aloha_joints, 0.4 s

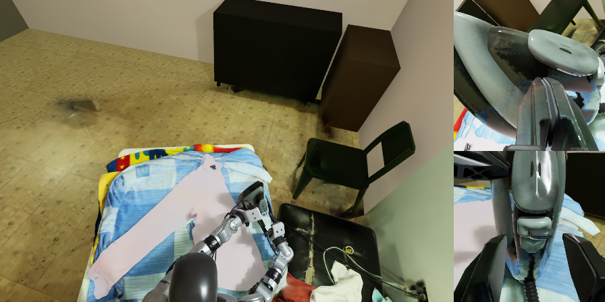R joints -31 -12 -46 26 0 -7 61, 365 -258 123, 94 35 -1, 35 -93 -2, 43. L joints -89 -18 -41 70 0 11 -7, 400 -211 171, 64 -69 -32, -70 -37 -61, 0. Camera -48 -45 1107, 63 -4 -78, -3 -100 3
[-1.552, -0.306, -0.712, 1.217, -0.004, 0.184, -0.122, 0.00, -0.548, -0.211, -0.795, 0.454, -0.002, -0.120, 1.073, 0.53]

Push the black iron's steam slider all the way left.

[-1.591, -0.331, -0.694, 1.324, -0.012, 0.125, -0.123, 0.00, -0.545, -0.195, -0.782, 0.420, -0.013, -0.110, 1.061, 0.53]
